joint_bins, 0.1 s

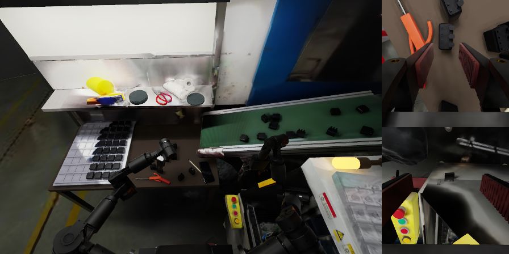R joints -70 61 125 -111 45 142 15, 438 -433 106, 0 0 -100, 2 -100 0, 86. L joints 13 89 -50 -60 -46 115 -130, 525 176 83, 9 19 -98, 92 -40 0, 36. Camera -59 -26 1216, 64 -1 -77, -3 -100 -1

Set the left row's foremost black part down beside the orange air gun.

128 128 128 128 128 128 128 255 132 127 129 128 130 124 129 106
